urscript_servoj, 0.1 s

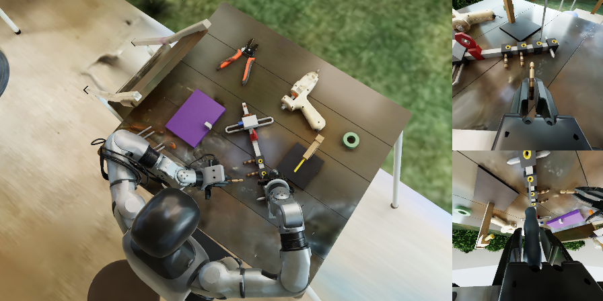R joints -100 -73 61 -6 -71 -63 12, 329 -90 156, 46 38 -80, -64 77 0, 27. L joints -85 69 -103 -37 -82 0 30, 260 12 47, 56 -62 -55, -75 -67 -1, 8. Camera 51 -151 1237, 23 19 -96, 61 -79 -1
servoj([-1.7520, -1.2741, 1.0632, -0.1028, -1.2312, -1.1027, 0.2109]) # right
rq_move(171) # right
servoj([-1.4879, 1.2024, -1.8017, -0.6438, -1.4369, -0.0008, 0.5284]) # left
rq_move(231) # left

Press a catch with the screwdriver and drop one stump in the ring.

servoj([-1.7520, -1.2741, 1.0629, -0.1028, -1.2312, -1.1028, 0.2090]) # right
rq_move(255) # right
servoj([-1.5282, 1.4103, -1.8352, -0.6936, -1.3414, 0.0214, 0.2384]) # left
rq_move(255) # left
